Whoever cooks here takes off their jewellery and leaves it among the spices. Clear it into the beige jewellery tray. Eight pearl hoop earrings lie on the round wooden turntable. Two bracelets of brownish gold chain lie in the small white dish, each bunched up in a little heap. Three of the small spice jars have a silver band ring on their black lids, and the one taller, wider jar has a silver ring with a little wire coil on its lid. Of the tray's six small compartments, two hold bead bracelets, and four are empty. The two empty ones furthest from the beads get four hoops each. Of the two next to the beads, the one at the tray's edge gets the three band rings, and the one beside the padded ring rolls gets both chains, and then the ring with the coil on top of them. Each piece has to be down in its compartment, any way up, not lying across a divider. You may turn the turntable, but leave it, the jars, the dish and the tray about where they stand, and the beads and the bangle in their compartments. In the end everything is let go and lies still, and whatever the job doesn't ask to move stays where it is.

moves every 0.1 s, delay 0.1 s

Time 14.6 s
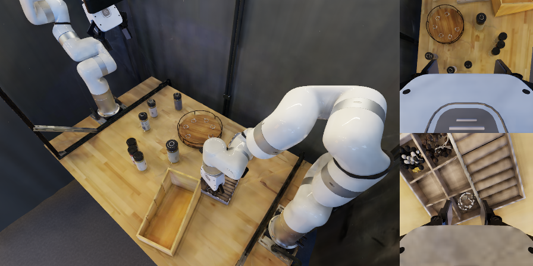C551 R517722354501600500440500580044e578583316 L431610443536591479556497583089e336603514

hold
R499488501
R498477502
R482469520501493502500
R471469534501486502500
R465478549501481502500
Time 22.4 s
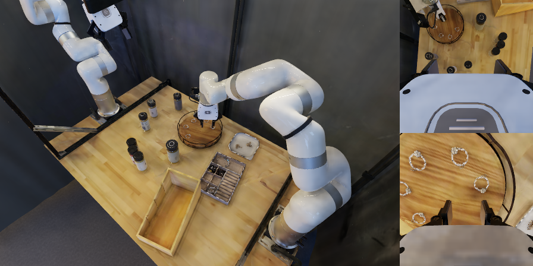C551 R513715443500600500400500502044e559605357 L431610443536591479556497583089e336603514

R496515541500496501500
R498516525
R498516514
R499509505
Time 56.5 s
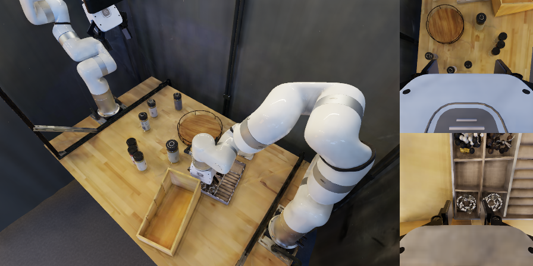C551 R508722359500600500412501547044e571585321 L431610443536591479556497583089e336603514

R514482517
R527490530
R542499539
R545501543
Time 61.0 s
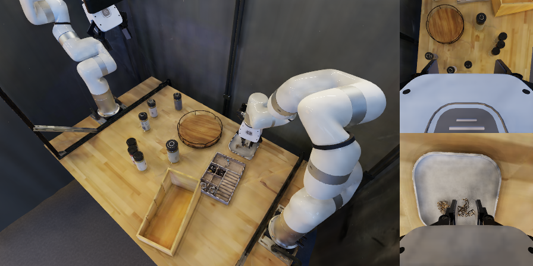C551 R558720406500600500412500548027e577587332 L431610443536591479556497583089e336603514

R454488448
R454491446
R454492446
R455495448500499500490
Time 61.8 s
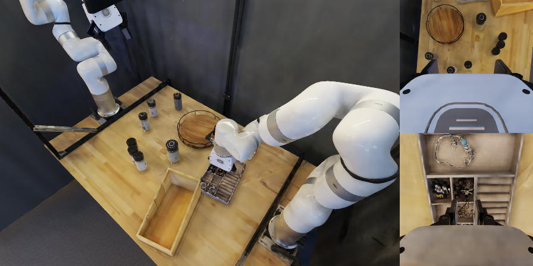C551 R524718367499600500413499549027e581583317 L431610443536591479556497583089e336603514

R493517488
R498511495500500500521
R500505497500500500521
R500501499500500500516
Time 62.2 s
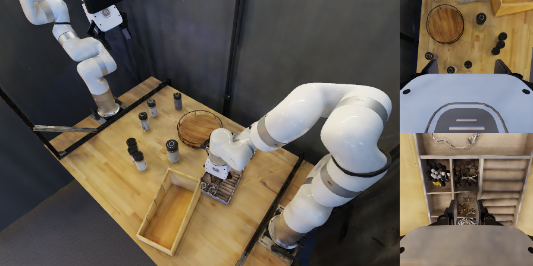C551 R522722364499600500412499548044e577583319 L431610443536591479556497583089e336603514

hold
hold
hold
R506493509500502500500
R512485518500504500500
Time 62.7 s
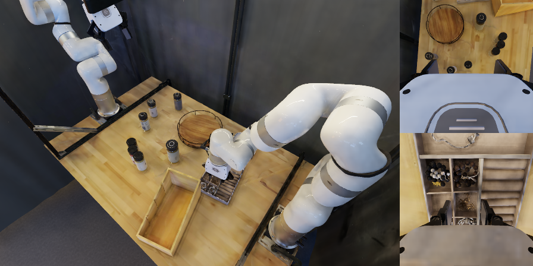C551 R525721366500600500413500549045e578583319 L431610443536591479556497583089e336603514

R522486541501517501500
R531491556501528501500
R538496562500535500500
R538497562500539500500
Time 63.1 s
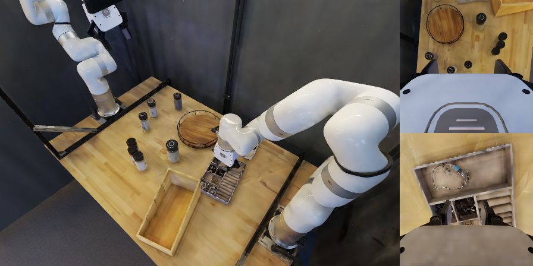C551 R535718384500600500435500576045e579584322 L431610443536591479556497583089e336603514

R538501561500539500500
R537504560500538500500
R532512549500533500500
R526517540501527499500
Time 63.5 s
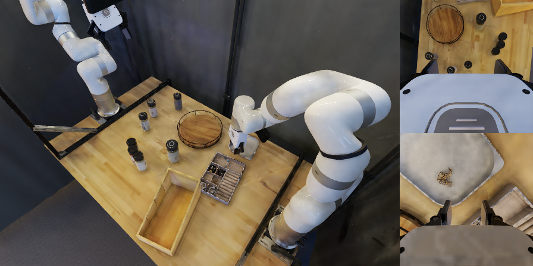C551 R549719408499600501484499599045e575587332 L431610443536591479556497583089e336603514

R516520522500515499500
R508518511500504500500
R503511503
R501504501
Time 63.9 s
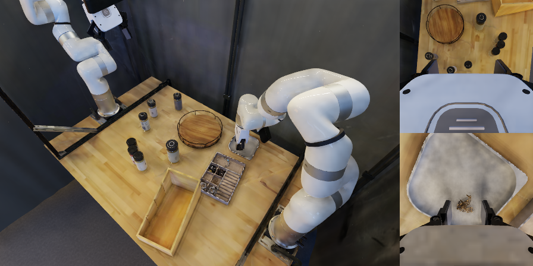C551 R553726413500600500498500600045e571590340 L431610443536591479556497583089e336603514

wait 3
R501500501
R500502501
R500503501
R500503500
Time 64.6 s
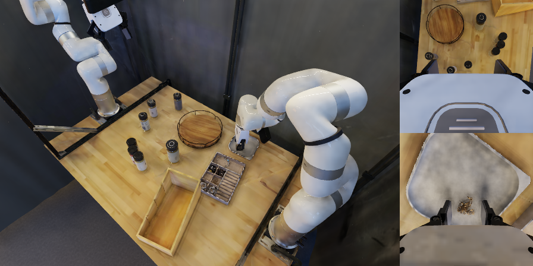C551 R553727414500600501498499600045e570591341 L431610443536591479556497583089e336603514

R501503500
R500503500
R500502499
R500502500
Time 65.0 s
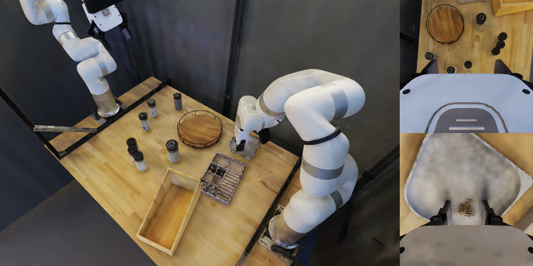C551 R553728414500600501498499600045e570591342 L431610443536591479556497583089e336603514

hold
R500502500
R500501500
R500502500
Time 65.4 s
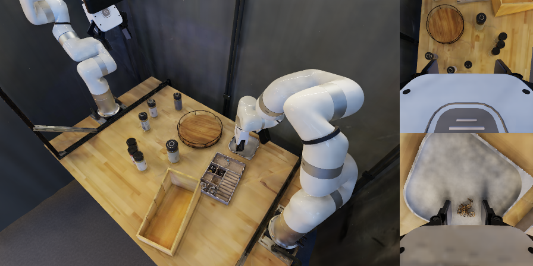C551 R553728414500600501498499600046e570591342 L431610443536591479556497583089e336603514

R500500500
hold
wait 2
R500500500500500500472
R500499500500500500472
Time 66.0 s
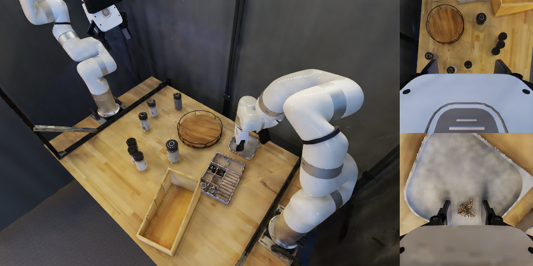C551 R553728414499600501498499600032e570591342 L431610443536591479556497583089e336603514

R500499500500500500480
R500500500500500500493
R500500500500500500493
R500500500500500500493
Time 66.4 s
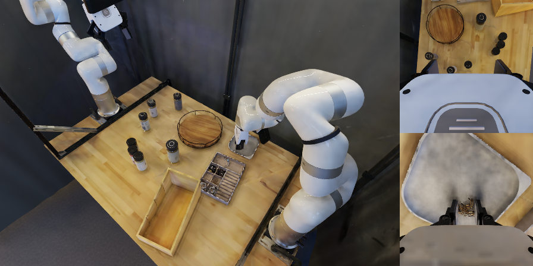C551 R553728414500600501498499600025e571590340 L431610443536591479556497583089e336603514

R498489496500499500490
R495479492500498500490
R483472477501489501490
R474472461501480500490
R468477450500473500490
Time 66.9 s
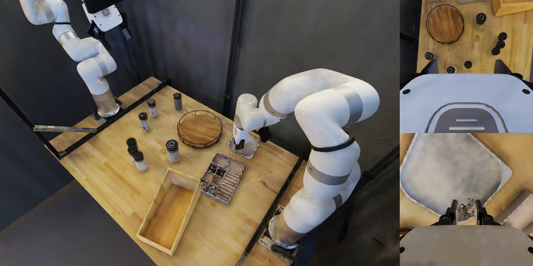C551 R548719404500600501482499598025e575587332 L431610443536591479556497583089e336603514

R466482448500469501490
R465487445500467501490
R465490444500465500490
R466497446500467500490
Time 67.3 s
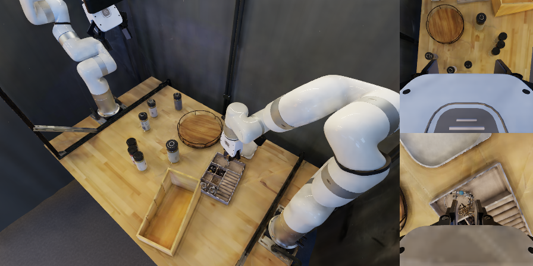C551 R534713382500600500438500578025e581583319 L431610443536591479556497583089e336603514

R468503449500469500490
R476514460500475500490
R483521471500480500490
R494522483499490499490
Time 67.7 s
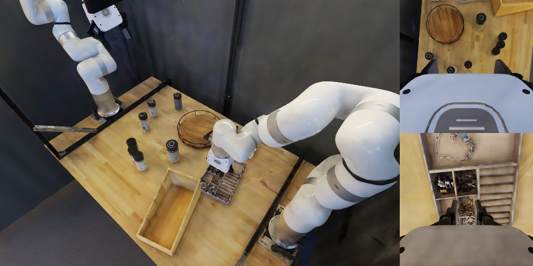C551 R523717366499600501413498549025e581583316 L431610443536591479556497583089e336603514

R498519492
R500511497500500499522
R501504498500500499522
R499500500500500500517
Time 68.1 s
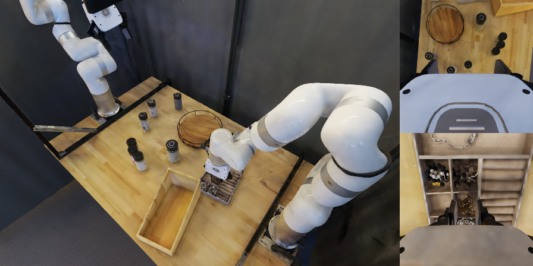C551 R523722364500600500412500548042e577583319 L431610443536591479556497583089e336603514

R499500500500500500505
hold
hold
R498487501500499500489
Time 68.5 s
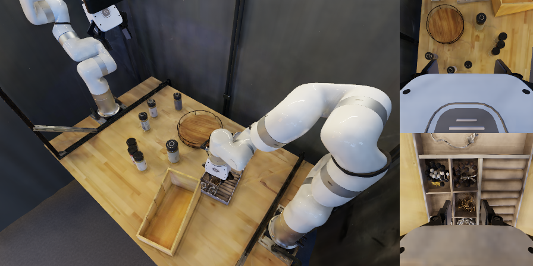C551 R523722364500600500412500548045e579583317 L431610443536591479556497583089e336603514

R496474502500498500489
R480457513501491502491
R468448520501485502500
R453451530501482502500
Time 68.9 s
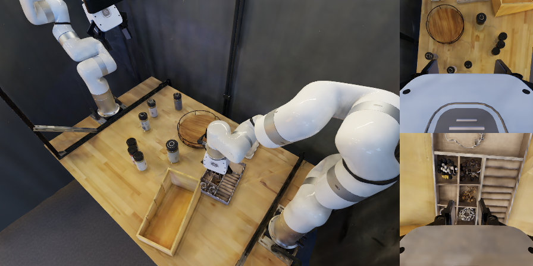C551 R517708367501600499407501536035e581583316 L431610443536591479556497583089e336603514

R447459533501478501500
R444469535501477501500
R442474536501476502500
R443481535500477501500
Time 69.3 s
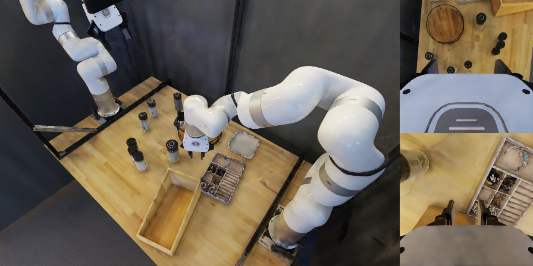C551 R495694381500600500400500501035e572585322 L431610443536591479556497583089e336603514

R443484535500479500500
R451494530500483500500
R459503525501487501500
R476512515500493500500
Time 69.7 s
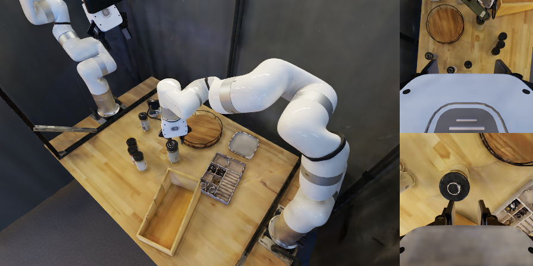C551 R475690393499600500403499474035e558591332 L431610443536591479556497583089e336603514

R488515507
R497510503
R500504501
hold
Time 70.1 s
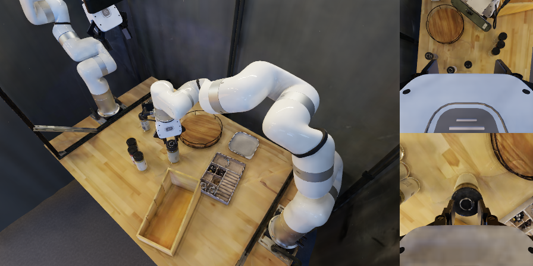C551 R472694394500600499404500472035e554594335 L431610443536591479556497583089e336603514

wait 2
R500501501
R500502501
R501503501
R501503500
R501504500
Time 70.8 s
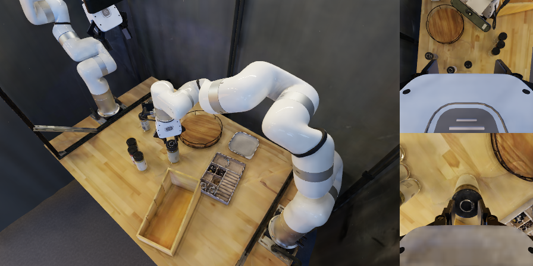C551 R472695395499600500404499472035e554594335 L431610443536591479556497583089e336603514

R501504500
R501504500
R501504500
R501503500
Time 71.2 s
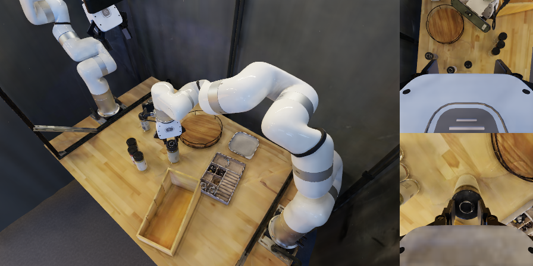C551 R472696395499600500404499472035e553594336 L431610443536591479556497583089e336603514

R501502500
R500502500
R500502500
R500502500
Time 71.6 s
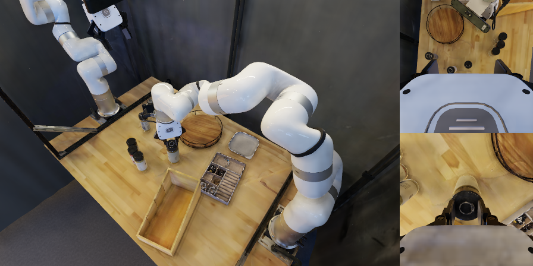C551 R472697395500600500404499472035e553595336 L431610443536591479556497583089e336603514

R500502500
R501502500
R500500500
hold
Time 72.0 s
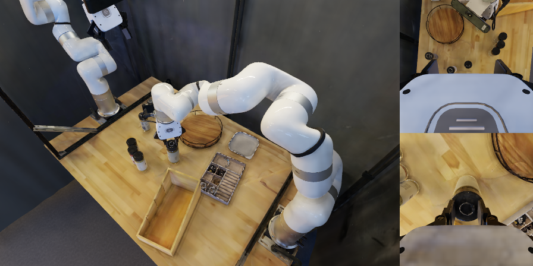C551 R472697395499600500404499472035e553595336 L431610443536591479556497583089e336603514

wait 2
R500500500
R500499500
R500499500500500500478
R500499500500500500478
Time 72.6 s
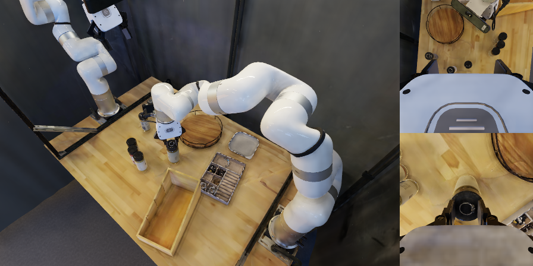C551 R472697395500600500404500472029e553595336 L431610443536591479556497583089e336603514

R500499500500500500484
R500499500500500500491
R500499500500500500491
R500500500500500500491
R507490496
R514480492
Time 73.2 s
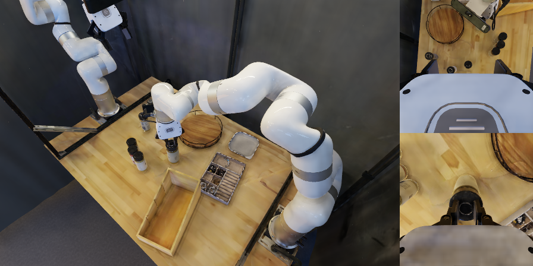C551 R474695393500600499404500472022e557592333 L431610443536591479556497583089e336603514

R533482480
R551492468
R562504461
R562509461
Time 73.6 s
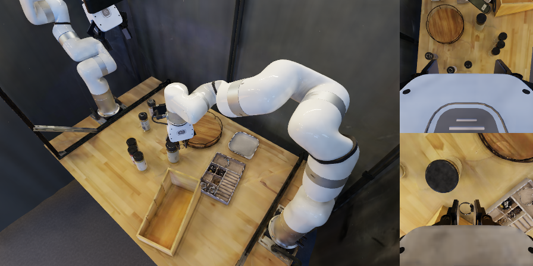C551 R491692383499600500404499472022e569586324 L431610443536591479556497583089e336603514

R562519462500501500490
R559524464
R553537467
R545546472
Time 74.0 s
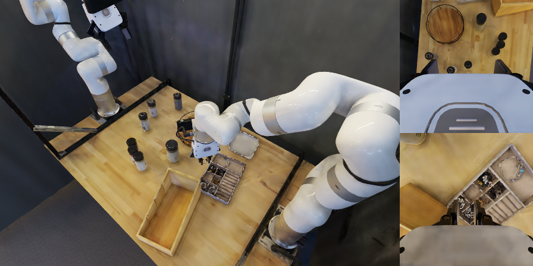C551 R513702370498600501404498473022e582583314 L431610443536591479556497583089e336603514

R532549480
R520547488
R510536493
R508526494
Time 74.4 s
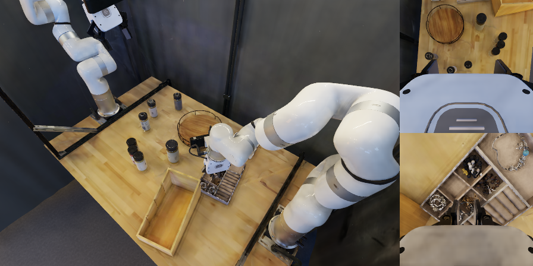C551 R522719365499600500404499473022e580583316 L431610443536591479556497583089e336603514

R502512499499501499515
R502506498499501499515
R500501500500500500512
hold
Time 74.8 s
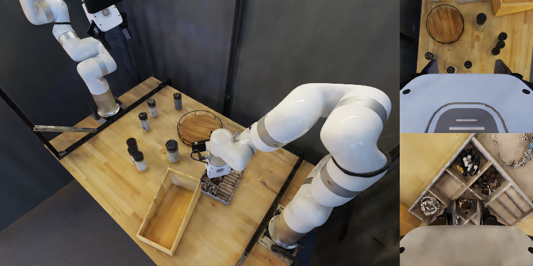C551 R522722364499600500404499474036e577583319 L431610443536591479556497583089e336603514

hold
hold
R502486501 L500506500500500500460
R503473502 L500511500500500500460
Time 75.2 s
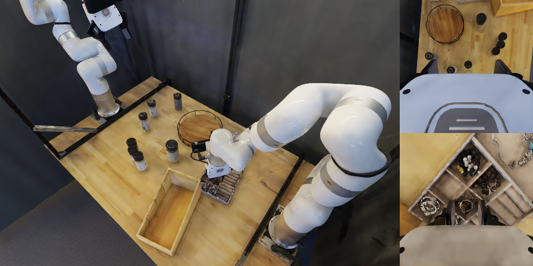C551 R524719364501600499404500473036e582583315 L431611443536591479556497583070e335604515

R518460513 L500522501500496501460
R536455521 L500529501499492501475
R549462529502502502500 L499538501498483503486
R555471531502502502500 L499542502497475505494
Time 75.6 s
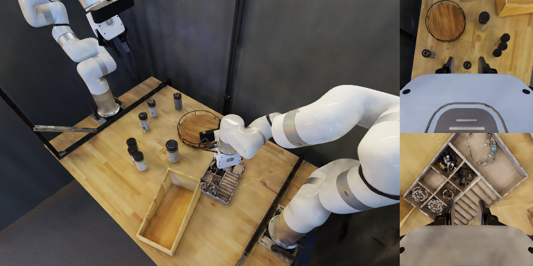C551 R540704372500600500404500472036e594584304 L432623443537591483538502593035e330606512

R560477530500503501500 L499545502496471506500
R560477531 L499544501496467506500
R559478531501503501500 L499544501496463506500
R558478531 L500545501495461507500
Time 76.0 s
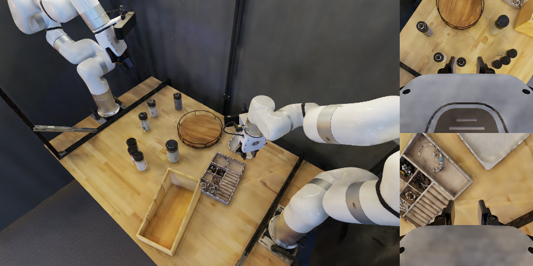C551 R562697383500600500404500472036e600585297 L432638444536593493491511599035e323607504

R549482526 L499545502495460508500
R541484522 L499545502495459508500
R530490515 L499544501495458508500
R521493511 L498545501495457508500
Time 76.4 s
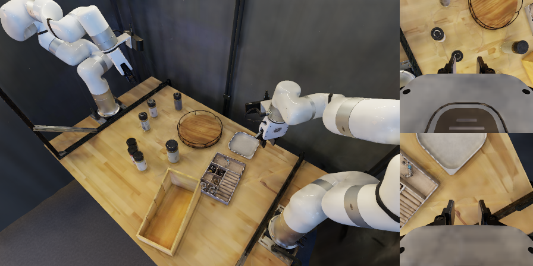C551 R579690392500600500404500474036e601586295 L432656444526597503432516572035e320604491

R510497505 L498544501495458508500
R503498502 L498545502495460508500
L498544502495462508500
L498544502495463508500
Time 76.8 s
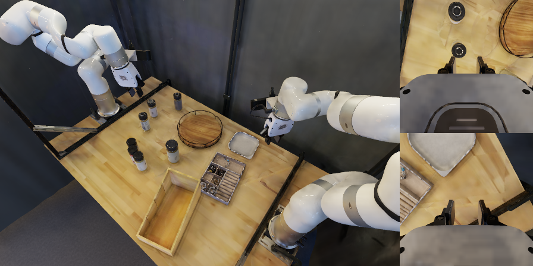C551 R581690393500600500403500474036e601586295 L432676444511599504401511508035e324599477

L498541501496466507500
L497539502496469507500
L497534501497474506500
L496531502497479506500
